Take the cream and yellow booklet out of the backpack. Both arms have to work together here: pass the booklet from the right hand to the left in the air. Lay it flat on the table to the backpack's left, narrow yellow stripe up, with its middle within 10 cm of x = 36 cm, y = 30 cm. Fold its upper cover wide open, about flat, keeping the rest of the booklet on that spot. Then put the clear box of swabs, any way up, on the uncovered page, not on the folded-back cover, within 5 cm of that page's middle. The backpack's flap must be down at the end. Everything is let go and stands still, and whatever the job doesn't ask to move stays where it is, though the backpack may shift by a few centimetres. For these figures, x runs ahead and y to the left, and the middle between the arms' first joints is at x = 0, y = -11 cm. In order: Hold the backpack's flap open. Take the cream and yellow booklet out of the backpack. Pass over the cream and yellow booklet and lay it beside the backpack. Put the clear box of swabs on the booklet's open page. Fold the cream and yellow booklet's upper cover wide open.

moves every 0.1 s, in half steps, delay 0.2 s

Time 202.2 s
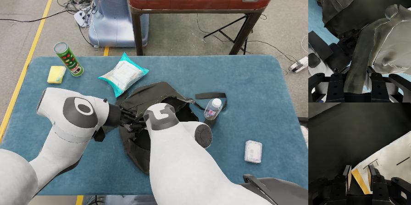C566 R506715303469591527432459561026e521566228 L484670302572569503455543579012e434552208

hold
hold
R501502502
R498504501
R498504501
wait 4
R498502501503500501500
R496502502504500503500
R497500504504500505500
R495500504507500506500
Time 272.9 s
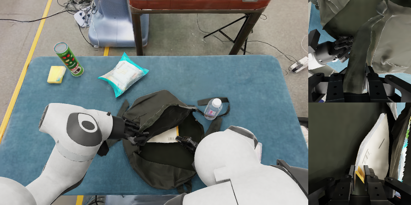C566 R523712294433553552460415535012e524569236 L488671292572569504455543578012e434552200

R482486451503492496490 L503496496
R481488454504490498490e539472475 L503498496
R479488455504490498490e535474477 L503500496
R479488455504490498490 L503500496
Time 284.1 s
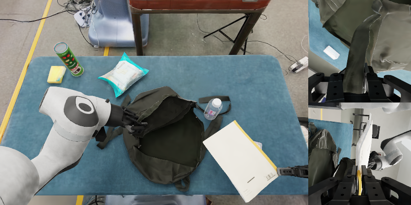C566 R592655257401515503485402491006e575566242 L487670301574567499461544581011e435553209

R497500508 L485504505500504504490
R495502504 L486504502501504506490
R494504501 L487502500501504506490
R496504500 L487502500501504506490
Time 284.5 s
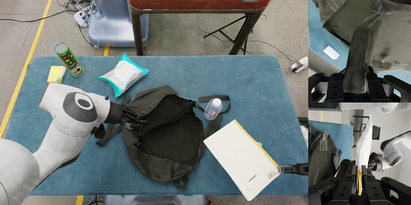C566 R592654258401516501484401493006e575566242 L486670302574567498462544581011e435553211

L488502499501502506490
L492504497
R499504498 L494504496
R499504498 L496504495
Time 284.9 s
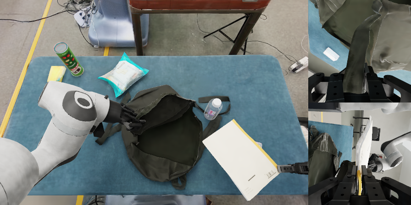C566 R592654258401516500484401493006e575566242 L485670303573568498463543583011e435553212

R499504498 L498502496
R499504498 L498502496
R499504498
hold
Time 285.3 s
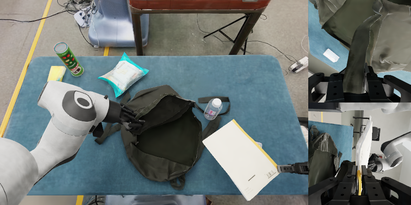C566 R592654258401516500484401493006e575566242 L485670303573569497463542583011e435553212

hold
hold
hold
hold
hold
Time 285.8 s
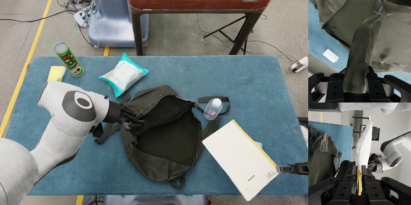C566 R591654258401515500485401494006e575566242 L484671303572569497462543582011e435553212

L502496499
L502496499
L502496499
L502496499
L508504483515498504490
L514514465529496511490
L520522449543494515490
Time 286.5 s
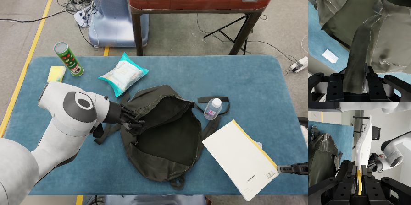C566 R592655258401516500484401494006e575566242 L484671302572570498462542582011e435553211

L526526433547494516490
L524530425548496517490
L522536424548498517490
L521548426546500518490
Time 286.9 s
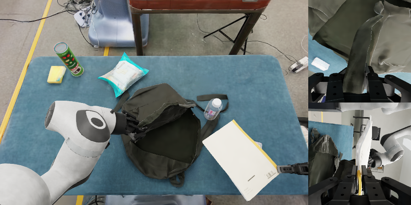C566 R592655258401516500484401494006e575566242 L487676297565575513456523587011e436552204

L522558428543502517490
L522564439538504515490
L522562457533504513490
L522560472526504512490
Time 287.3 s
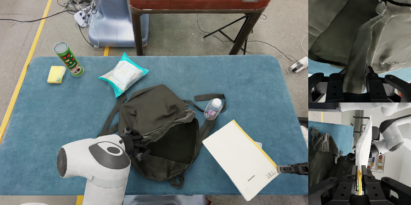C566 R592655258401516500484401494006e575566242 L489683286556576533453496588011e438552198

L521548492514502507490
L519544502511502504490
L518540509512500503490
L517540512512500503490
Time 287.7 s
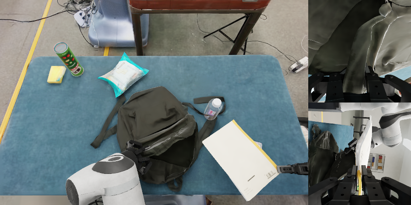C566 R592655258401516500484401494006e575566242 L490690279551575542455482588011e440552199

L518538514512500501490
L518536516509498500490
L518534520510498498490
L518532520510498498490
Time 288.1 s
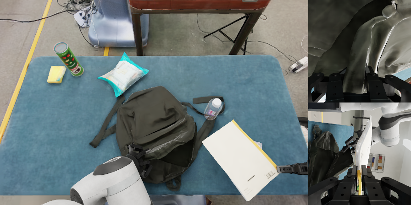C566 R592655258401516500484401494006e574566242 L490694277549575545457476587011e442552203

L519530522510498498490
L519526522510498498490
L518520525507496497490
L516514525506496495490
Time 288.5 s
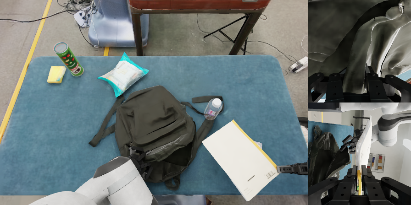C566 R592655258401516500484401494006e574566242 L490697276548574547458473587011e443553206

L517510527506496495490
L517508527506496495490
L517508527506496495490
L516508525505498496490
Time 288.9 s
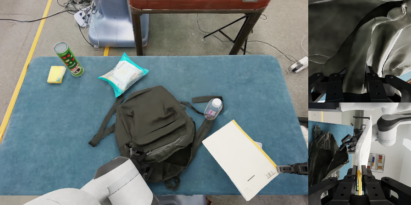C566 R592655258401516500484401493006e574566242 L490698275547574547458472586011e443553208

L514508520
L510504513
L508502507
L504498500
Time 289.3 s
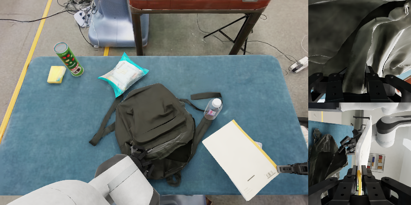C566 R592655258401516500484401493006e574566242 L492699278548572549456472585011e444554211

L502494499
L501494497
L500494496
L500494496
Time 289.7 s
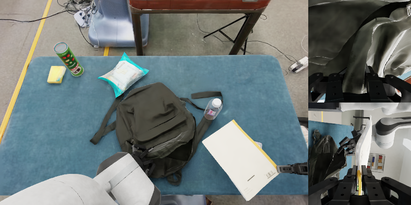C566 R592655258401516500484401493006e574566242 L493700279548572549456471585011e444554213

L500494496
L500494496
L500494496
L500494496
L500494496
R472498511501502502494 L504494494
R445498524503506501494 L505494491502504499490
R446498521501506502494 L505494491
R430496524501508502494 L505494491
R421492528502510504494 L506494489500504500490
R436486523504510503494 L504494489
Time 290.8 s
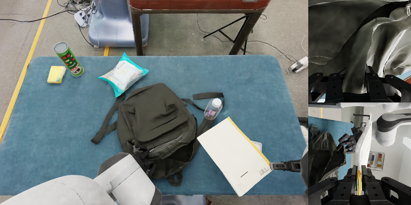C566 R586656261401516502484402492006e571565242 L494700279549572549457471586011e444554213

R433482522504510505494e504446390 L504494489500504500490
R436480523504510505494 L504496489500504500490
R439480524503512505494 L505496487
R451478518503510505494 L503496488500504500490
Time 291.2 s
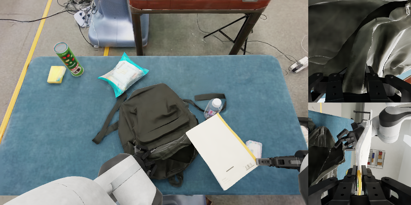C566 R577657264401516505484402492006e567562237 L495700278550572549458471586011e444554212

R457478516503508505494 L503496488
R463478515503508505494 L502496490500504500490
R466482516503508505494 L502496490
R467482515501508506494 L502496490
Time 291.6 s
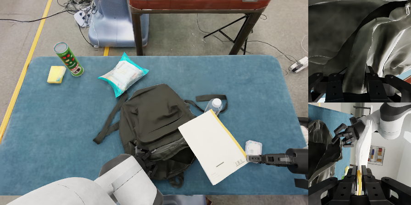C566 R571657267402516508484402491006e568557226 L495700277550572548459471586011e445554212

R471482514501506506494 L502496490
R474482515500506504494 L502496490500504500490
R475482514502506504494e540490411 L502496490
R475482514503506505494 L500496491
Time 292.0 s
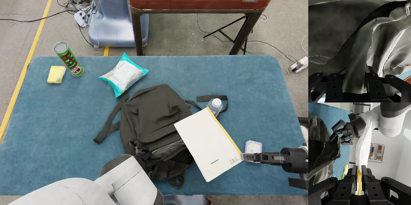C566 R567657268402515511484402491006e570555219 L496700277550572548459471587011e445554212

R479478512503504505494 L500496491
R488480508502504504494e528496436 L498496492
R494482507e525498444 L497496493
R498482505 L495498494
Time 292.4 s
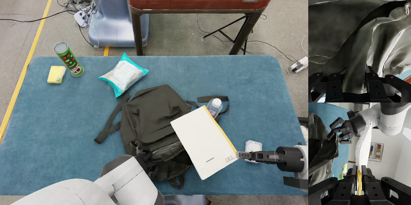C566 R563657269402514512485402490006e573554213 L496699277551572548460471587011e445554212

R498484505 L496500495
R497484504 L496502497
R496486502 L497502499
R498488501 L497502499
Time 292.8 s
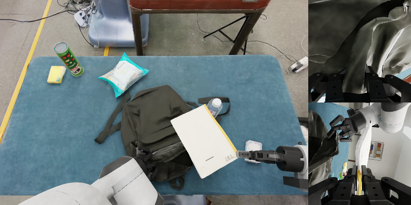C566 R563656270402514513485402491006e574554211 L496699276551572548461470587011e444554210

R497490499
R500496496
R502500495
R502504495
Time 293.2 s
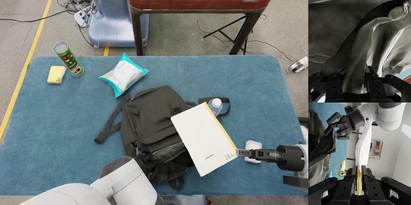C566 R563654271402513514486401490006e575554207 L496699276551572547461471587011e444554210

R503504496
R503504496
R504504498
R504502498
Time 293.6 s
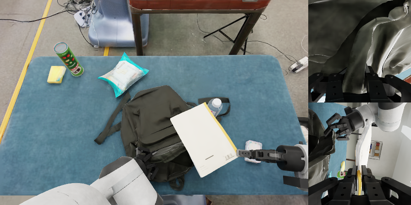C566 R563654270402513513486402490006e576554206 L496699276551572547461471587011e444554210

hold
hold
hold
hold
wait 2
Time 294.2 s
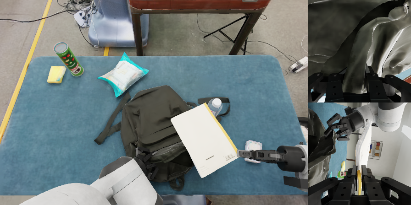C566 R563654270402513513486402490006e576554206 L496699276551572547461471587011e444554210

hold
L498502501501500502540
L498502501501500502540
L498502501501500502540
L501502502500502500537
L503500501500502500524
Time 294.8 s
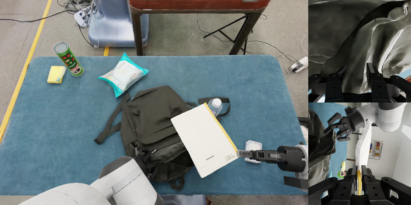C566 R563654270402513514486402490006e576554206 L496699276551572547460471587029e444554210

L504500500500502500512
L504500500
L504500500
hold
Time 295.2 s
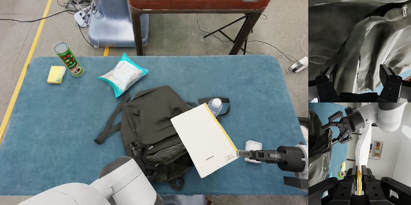C566 R563654270402513513486402490006e576554206 L496699276551572547460471587060e444554210

hold
hold
hold
hold
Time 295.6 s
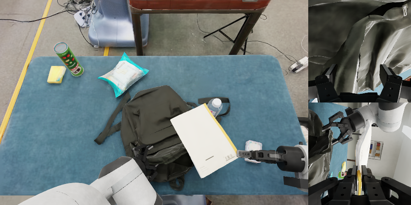C566 R563655270402513513485402491006e576554206 L496699276551572547461471587060e444554210

L490486493
L478474486
L465462477
L455450470
L446440470506500499500
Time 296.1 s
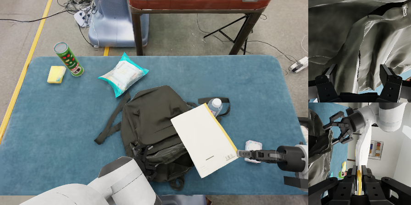C566 R563655270402514513485402491006e576554206 L495699275551573545462472588060e444553208

L443436473508500498500
L435434497516504497500
L429434518522508496500
L428438534526510494500
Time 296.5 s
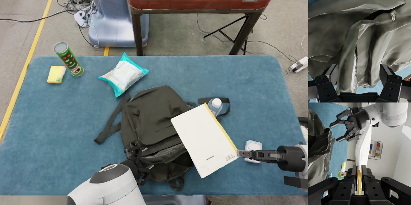C566 R563654270402513513485402491006e576554206 L489692273551573545464470588060e440552197

L431442541527512492500
L431446546527512492500
L432446547527512492500
L446458536523508492500
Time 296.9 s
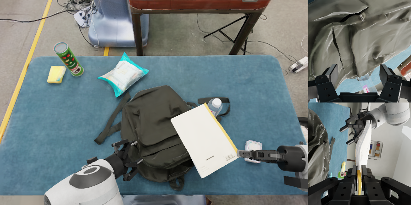C566 R563654270402513513485402490006e576554206 L479684279554568550470460587060e434552186

L448458535523510493500
L446458536526514494500
L439452544528516494500
L448460535524510495500
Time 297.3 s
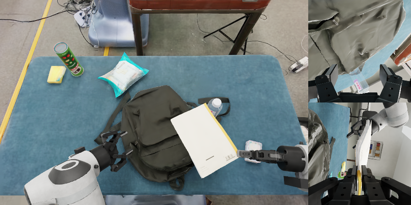C566 R563654270402513513485402490006e576554207 L470678286559561553474452584060e432553183

L444460537531514495500
L444458535537520494500e480498514
R481502507500502500494 L439462531543524493500e478496528
R461504512 L431470528546524494500
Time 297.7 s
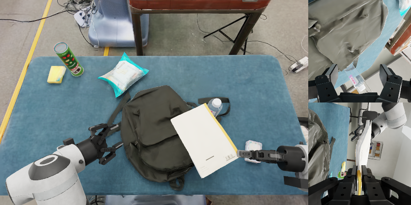C566 R563654270402513513485402490006e575554207 L462672292564554555481442579060e430553182

R433506518500506500494 L438484518544524495500
R410504525499510503494 L442498514540524497500
R416494524500512504494 L457508511530518497500
R412486524501514506494 L459514511530518497500
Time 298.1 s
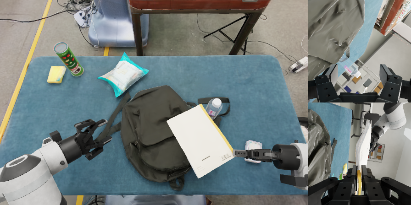C566 R559657271402516511483402490006e575554206 L453665294573538557488425565060e427553184

R410484525501516506494 L460514508532520498500
R422484523499516507494 L463512506528518498500
R415486522499514507494 L456514505530518497500
R409488523498514505494 L454514502532520498500
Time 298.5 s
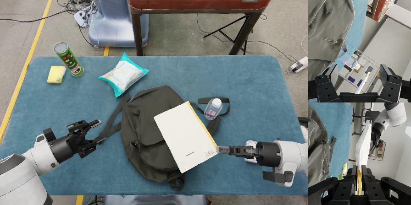C566 R547658274402515514483402490006e577554200 L448665294579529555494416553060e425552192

R421492519497514504494 L459514502530516497500
R412494519497512504494 L454516502530516497500
R406494520495510504494e511504473 L453516500534520497500
R418494518495510504494e510504480 L461514501530518497500
